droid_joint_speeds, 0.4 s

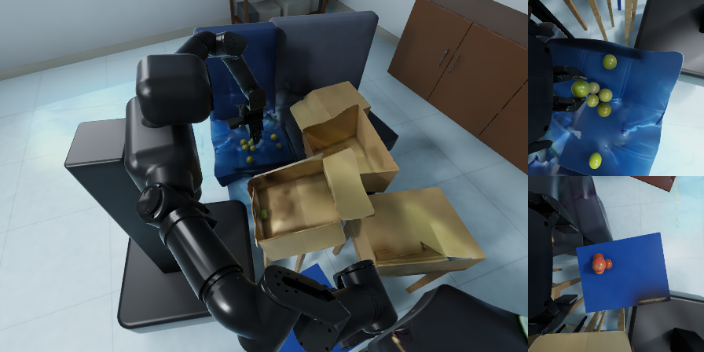R joints 61 -115 -26 -87 59 -56 10, 352 -483 215, 0 0 -100, -3 100 0, 105. L joints 80 133 13 -85 -38 -23 -9, 343 426 74, -1 -2 -100, -12 99 -2, 36. Camera 110 -566 1126, 17 57 -80, 96 -28 0

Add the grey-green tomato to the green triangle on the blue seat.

[0.00, 0.00, 0.00, 0.00, 0.00, 0.00, 0.00, 0.00, 0.27, 0.15, 0.09, 0.41, 0.06, -0.09, 0.17, 0.70]
